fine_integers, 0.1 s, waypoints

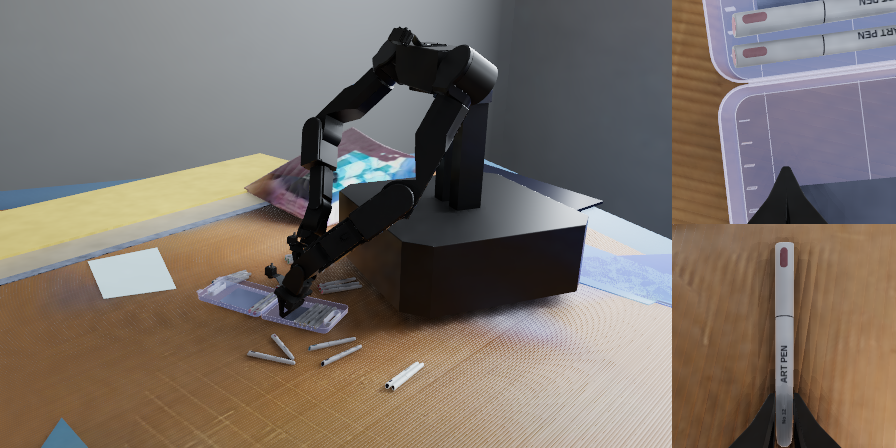R 360 -151 16, 43 31 -85, 58 -81 0, 11. L 483 96 15, 30 -31 -90, -79 -61 -6, 0. Camera 908 1682 881, -32 -88 -34, -94 35 0
36015,-15101,1645,-27237,-8782,-7853,1087,48314,9606,1542,26233,-13090,6311,0

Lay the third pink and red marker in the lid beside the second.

37228,-16350,3739,-27216,-8784,-7865,0,47802,9808,1065,26361,-13105,5981,0
